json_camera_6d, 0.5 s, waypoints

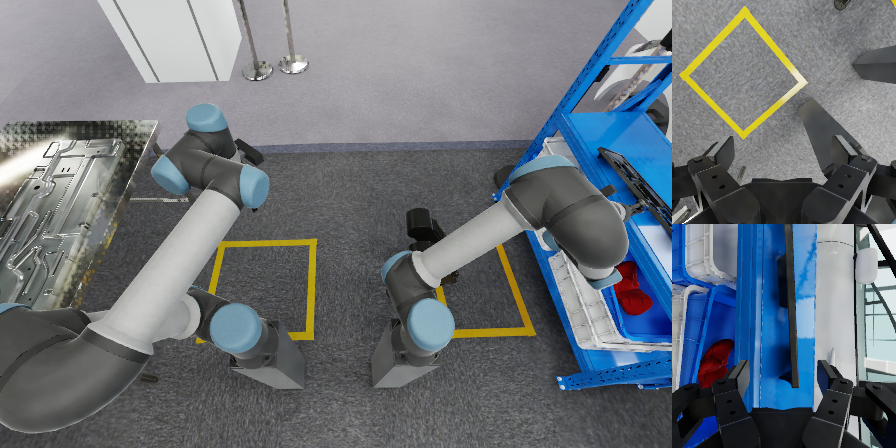R 971 -29 1018, 86 2 52, 45 -50 -74, 60. L -266 -65 879, 2 55 84, 76 53 -37, 85. Camera 1030, -2 -53 -85
{"right": {"position": [0.971, -0.029, 1.018], "rotation": [-0.249, -0.865, 0.436, 0.455, -0.502, -0.736], "gripper": 0.060}, "left": {"position": [-0.266, -0.065, 0.879], "rotation": [0.647, -0.647, 0.404, 0.762, 0.533, -0.367], "gripper": 0.085}}

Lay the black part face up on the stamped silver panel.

{"right": {"position": [1.100, -0.026, 1.080], "rotation": [-0.294, -0.842, 0.452, 0.403, -0.538, -0.740], "gripper": 0.060}, "left": {"position": [-0.266, -0.064, 0.879], "rotation": [0.647, -0.647, 0.404, 0.762, 0.533, -0.367], "gripper": 0.085}}
